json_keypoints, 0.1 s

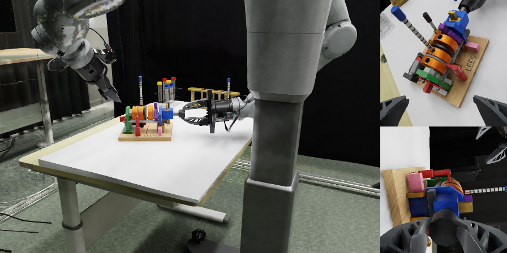R 325 -204 77, 89 45 -8, 13 -8 99, 29. L 479 -26 167, -7 -67 -73, -76 51 -40, 65. Camera -139 736 389, 41 -85 -32, -90 -43 0
{"right": {"points": [217.8, -257.2, 86.4, 321.6, -201.6, 52.6, 327.9, -205.6, 101.4]}, "left": {"points": [487.5, 55.1, 255.3, 446.6, -4.0, 150.2, 511.3, -47.8, 184.1]}}

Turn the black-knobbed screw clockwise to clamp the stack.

{"right": {"points": [217.9, -257.8, 87.2, 322.7, -201.4, 68.6, 326.7, -206.0, 87.6]}, "left": {"points": [487.6, 55.2, 255.3, 446.3, -3.5, 149.9, 511.9, -48.0, 184.4]}}
